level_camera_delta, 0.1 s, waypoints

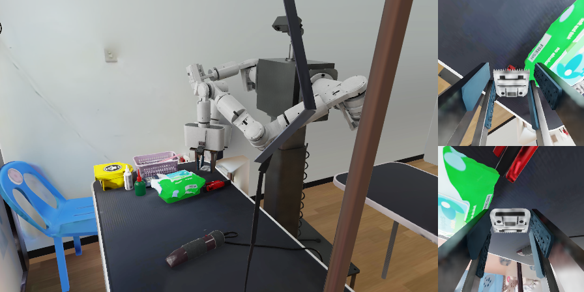R -49 519 1169, -14 92 -37, 94 0 -34, 45. L -58 514 1142, 0 100 0, -94 0 34, 56. Camera 653, 0 34 94, 100 0 0

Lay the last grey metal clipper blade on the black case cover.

R500500500499500500494 L500498488500499500499
